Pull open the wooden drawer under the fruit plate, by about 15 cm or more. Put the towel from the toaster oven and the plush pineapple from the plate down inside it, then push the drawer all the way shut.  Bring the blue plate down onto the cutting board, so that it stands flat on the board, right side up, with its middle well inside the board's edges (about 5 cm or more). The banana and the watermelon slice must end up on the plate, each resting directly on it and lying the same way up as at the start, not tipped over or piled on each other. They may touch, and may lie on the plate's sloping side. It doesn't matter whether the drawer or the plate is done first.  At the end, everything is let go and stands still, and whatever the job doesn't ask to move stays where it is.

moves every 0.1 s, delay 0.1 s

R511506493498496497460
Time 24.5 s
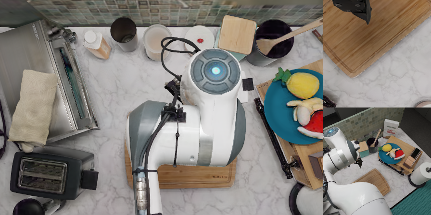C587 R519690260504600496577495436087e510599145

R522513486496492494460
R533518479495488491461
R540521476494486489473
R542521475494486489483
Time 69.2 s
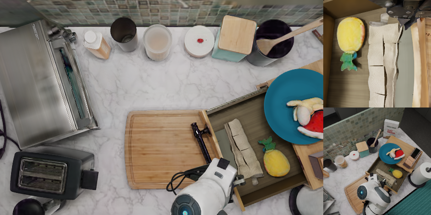C587 R555725202548588503582454533000e505600099

R454511483499503491500
R458520485499503492500
R461527488499504493500
R470536492498504494500e499488549
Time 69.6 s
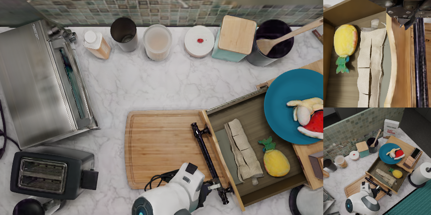C587 R543727198558581504576444532000e503600099

R477542495497504495500e500486565
R485546500496504496500
R490548504496503496500
R493549510497503497500
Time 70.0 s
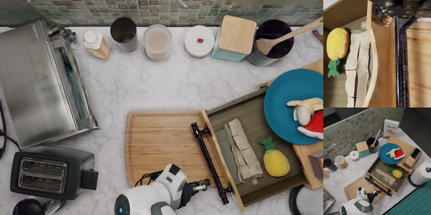C587 R538737196566575502572437529000e503597112

R496550514497502498500
R509543518498501500500
R521535521499500503500
R531526522501499505500
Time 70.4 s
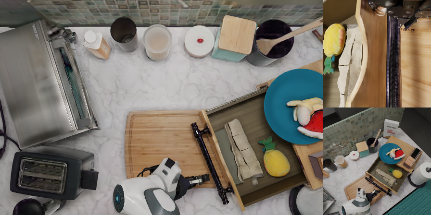C587 R541745200570571503568433529000e504596128

R537519521502498506500
R541515520502498506500
R543512520502498506500
R543511521503498506500
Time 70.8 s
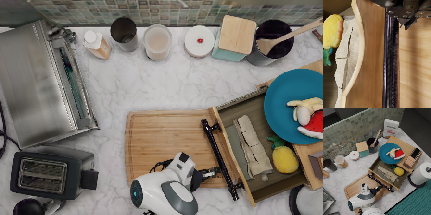C587 R553747205568573507568433529000e507597134

R544511521503497506500
R544511522503497506500
R544511522503497506500
R545511523503497506500
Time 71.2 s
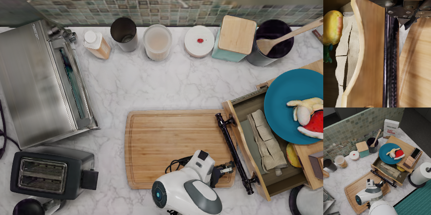C587 R566748210566574513569433529000e511597137

R546511523503497506500
R546511524503496506500
R547511524503496506500
R547511525504496505500
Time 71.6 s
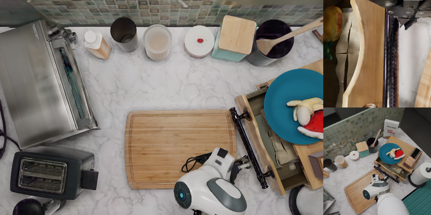C587 R579748216564575518569434529000e516598140

R547511525504496505500
R544511524503497505500
R541511523503497506500
R533511520502498505500
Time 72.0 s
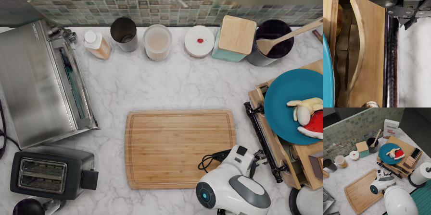C587 R590748220563574523569433529000e521600144

R527511517501498505500
R521511514500499504500
R518511513500499504500
R513511510499498504500
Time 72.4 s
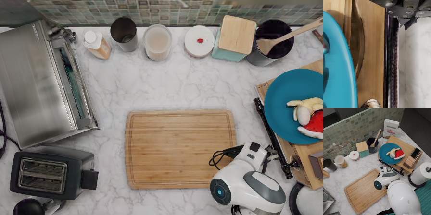C587 R598748224562575524569434528000e525602148

R512509507499498504500
R511506506500498503500
R510504505500498503500
R509503504
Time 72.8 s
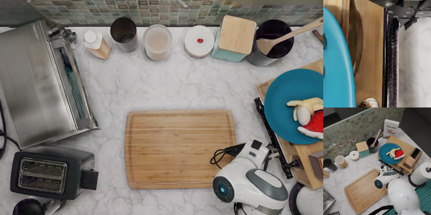C587 R599750225561575524570434529000e527603150

R509503504
R499502500
R489501496
R475498492500500499524
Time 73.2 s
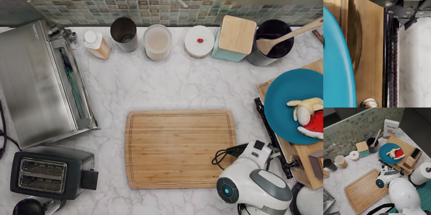C587 R599750225559577525571436529000e527603150

R462496489500500499524
R455487497501500496521
R453478504502501493511
R455472509503502491500
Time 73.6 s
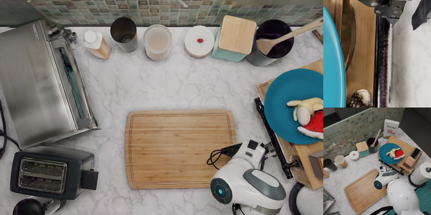C587 R592749228560575527569434530024e524602148

R457470511503502490500
R461470510503503490500
R464471509503503490500
R469467511503503489500
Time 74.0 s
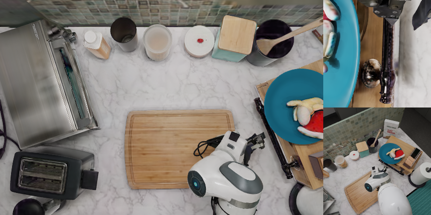C587 R583738238567567531562426526024e518600145

R473464513503503488500
R478467511503503490500
R482471509502503491500
R487483500500503494500
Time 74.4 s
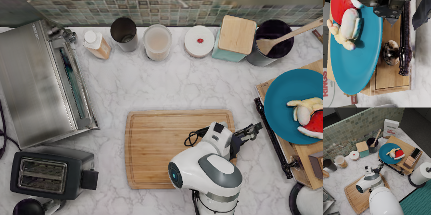C587 R578727246574558534554418522024e514599144

R490494492499503497500
R492501487498503499500
R493504484497503499500
R493504484497503499500
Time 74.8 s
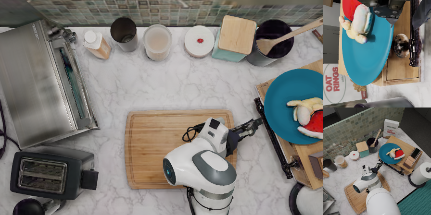C587 R577724248575556535552417521024e513599143

R492504484497503499500
R492505485497502500500
R493504488
R497501491
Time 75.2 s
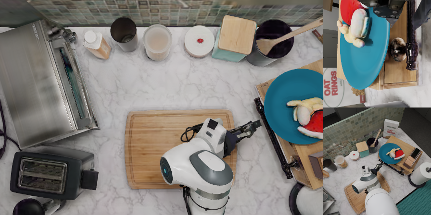C587 R576726245576556532552417521024e513599143

R499498495
R500497498
R500498500
hold
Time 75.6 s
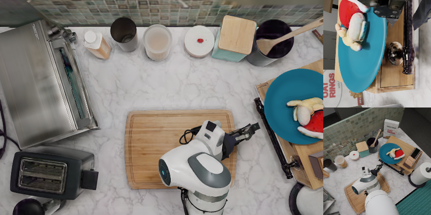C587 R575725244576556531552417521024e512598142

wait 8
R507504504
R514507506
R520508509
R526509513
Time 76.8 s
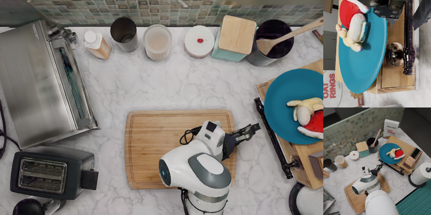C587 R576726244577556531552417521024e512598142

R528508516
R527507518
R526507519
R525507519
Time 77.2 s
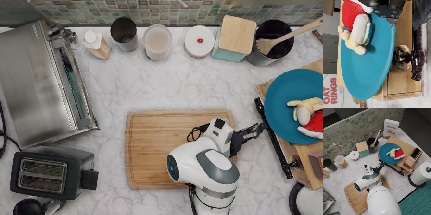C587 R583726245578556529552417521024e515599146

R524507518501497501500
R523507518501497501500
R517506515501497501500
R511506513501497502500
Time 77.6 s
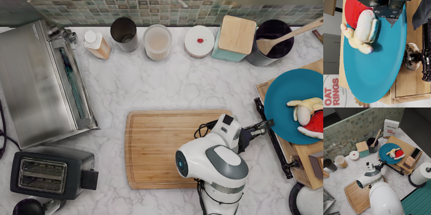C587 R589727248578555529551417521024e517600148

R507505511501497502500
R505504510501497502500
R505504509501497501500
R505504509501497501500
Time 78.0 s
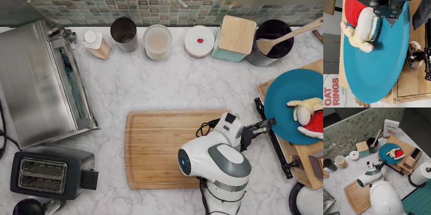C587 R590727249578555530551417521024e517601149

R505504507
R504504505501499501476
R502502503501500501476
R499501502501501501479
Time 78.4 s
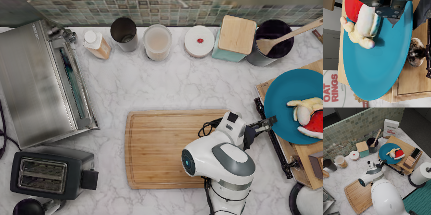C587 R591728250577556532551417522016e518601150

R499499501501501500490
R499498500
R499498500
R498493499
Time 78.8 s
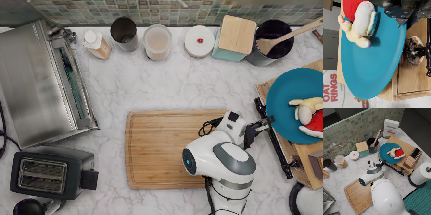C587 R591729251576556532552417522004e519602151

R497487499501500498496
R496482498501500497496
R495477498502500496496
R495478497501500496496
R496481495501501496496
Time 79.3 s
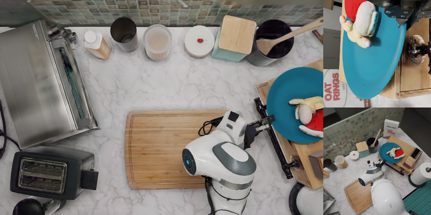C587 R591727252576556533552417521004e518601150

R497485493500501497496
R497488492500501497496
R497489491500501497496
R497489491500501497496
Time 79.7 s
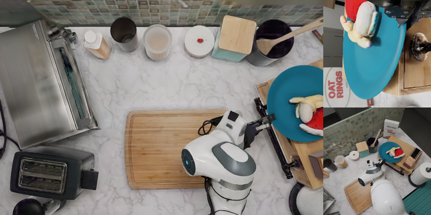C587 R590726252576555533551417520004e518601149

R498489492500501497496
R498491493
R499495495
R500499497
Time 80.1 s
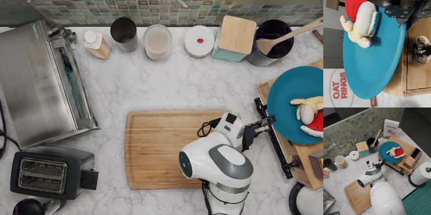C587 R590723250578553533549415520004e517600147

hold
R501502501
R501502502
R501502502
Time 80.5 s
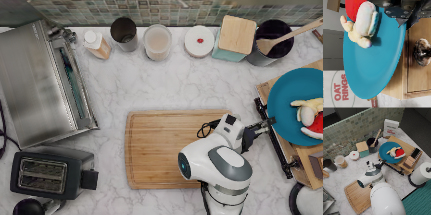C587 R590723249578553533549415520004e516600146

R501502502
R501502502
R501502502
R501502502
R501502502
R490502497
R479502492499498500496
R467501485
R460499479499497499496
R457495474500497499496
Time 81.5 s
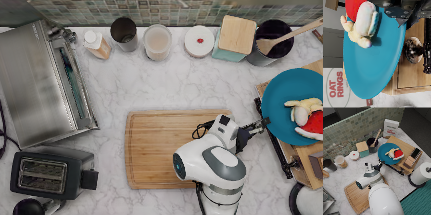C587 R583725248577554533549416522004e514599145

R457492472500497499496
R458491470
R459490470502498499496
R459491470502497499496
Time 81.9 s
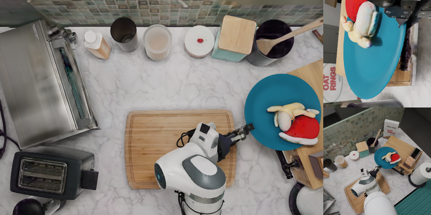C587 R571726243576555535549416525004e511598140

R459491470502497499496
R459491470502498499496
R460491471502498499496
R460493472502497499496
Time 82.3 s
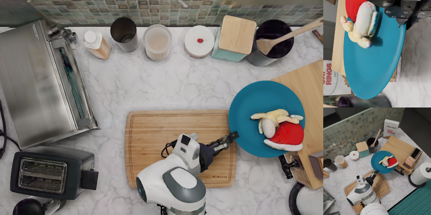C587 R557725236575555537548417528004e506597132

R461495472502497499496
R463499472502497499496
R464502473502497499496
R465508474503497500496
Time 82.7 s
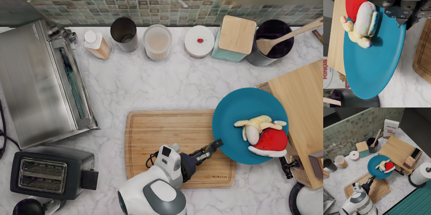C587 R545727230574556539547417530004e503596127

R467512476503497500496
R469518477503497500496
R471522478503497500496
R473526480503497500496
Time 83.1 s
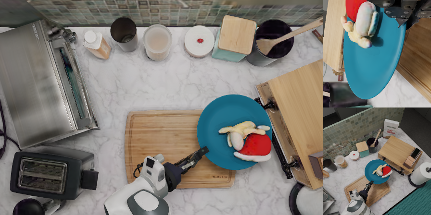C587 R533732223571556542546417533004e501596125

R473530480502498500496
R473532481502498501496
R472534482502498501496
R472535483502497501496
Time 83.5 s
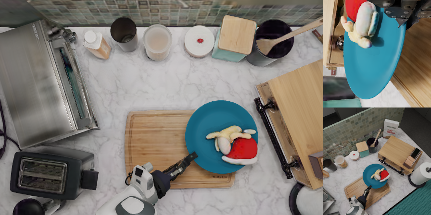C587 R525740218569556545545417534004e500597131

R472535483501497501496
R477532487502497501496
R481528492502498501496
R487523499
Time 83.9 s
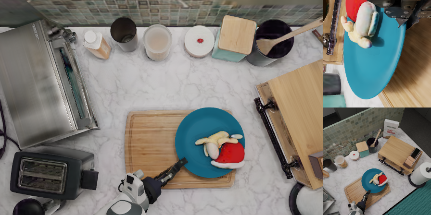C587 R518750212568557546544418536004e498599141

R491520503503499501496
R494518506503499501496
R496517506503499500496
R497512506503499500496
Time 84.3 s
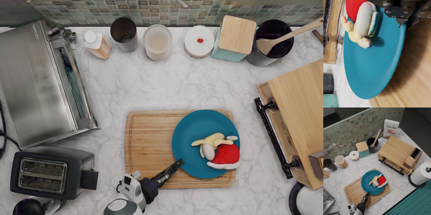C587 R516755211568557546544418537004e497601148

R498508506503499501496
R498504506503499501496
R497503505503499501496
R498503505503499501520
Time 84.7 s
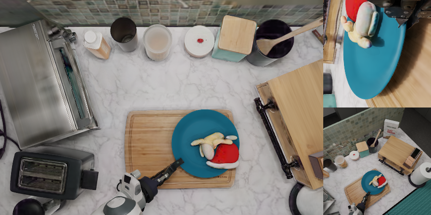C587 R516756211568557546544418536004e497602152

R498503505503499501520
R499503504502499501518
R499503501501499501508
R500502500
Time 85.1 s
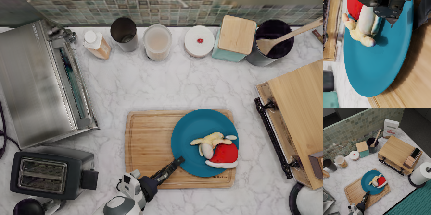C587 R516756213567556548544417535024e497602153

hold
R496501495
R491501491
R485499487
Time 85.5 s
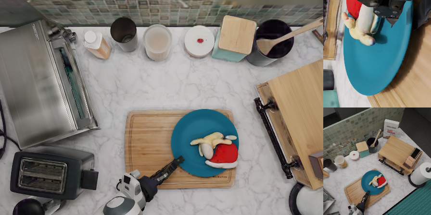C587 R515757213567556549544417535024e496603153

R481498482
R481487481499503500500
R482476483500503500500
R487457490500504499540
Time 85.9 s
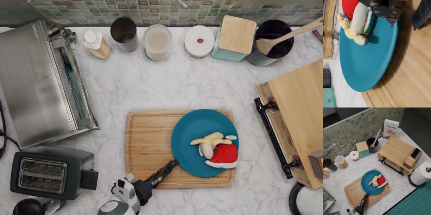C587 R509756208567557548545418534024e495602149

R492439498500504499540
R496438501500503499540
R498442502500502500540
R500461498500500501540
